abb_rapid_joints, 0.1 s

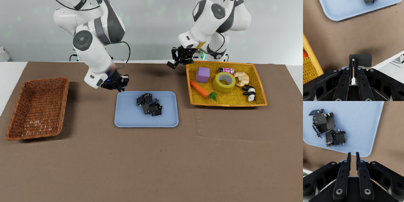R joints 3 -3 19 -125 20 117 7, 437 -160 136, -18 26 -95, 7 -96 -28, 14. L joints -14 -35 -30 -154 -47 123 8, 264 114 131, -10 -37 -92, -27 -88 38, 6. Camera 1033 -45 868, -58 3 -81, 2 100 2
T_ROB_R: MoveAbsJ [2.6,-3.3,18.9,-125.1,20.3,117.0,6.7], vmax, fine, tool0;
T_ROB_R: g_MoveTo 13.6;
T_ROB_L: MoveAbsJ [-14.4,-35.1,-30.5,-154.1,-46.6,123.0,7.8], vmax, fine, tool0;
T_ROB_L: g_MoveTo 5.6;

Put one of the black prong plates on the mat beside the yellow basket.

T_ROB_R: MoveAbsJ [3.5,5.8,19.8,-116.6,22.9,113.3,0.7], vmax, fine, tool0;
T_ROB_R: g_MoveTo 13.7;
T_ROB_L: MoveAbsJ [-17.5,-41.4,-29.8,-157.0,-42.4,121.9,16.1], vmax, fine, tool0;
T_ROB_L: g_MoveTo 0.1;
